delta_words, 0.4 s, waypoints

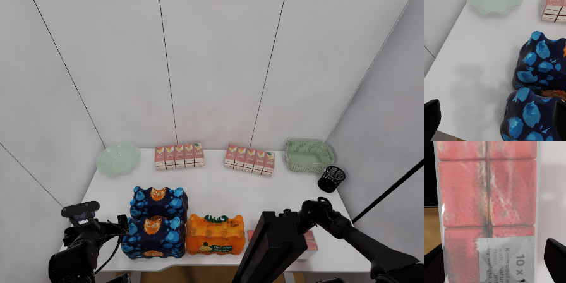R 277 788 288, -21 98 0, -2 -1 100, 82. L -296 621 261, -21 73 65, 96 2 29, 100. Camera 891, 2 72 70, 100 -3 0

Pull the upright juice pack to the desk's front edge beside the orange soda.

R up 16 near 5 tipnear 1 cw 1 open 1 L right 0 tipaway 0 close 1
